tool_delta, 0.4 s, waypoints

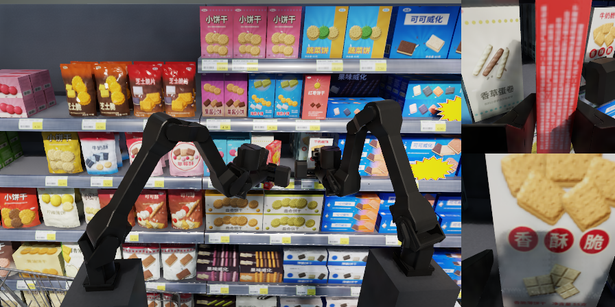R 318 486 1038, 4 15 99, 100 -3 -4, 86. L 126 446 933, 49 15 86, 87 -1 -49, 18. Camera 538, 0 39 92, 100 0 0

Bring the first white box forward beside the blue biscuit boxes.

R541531385549481488501 L500500500500500500495
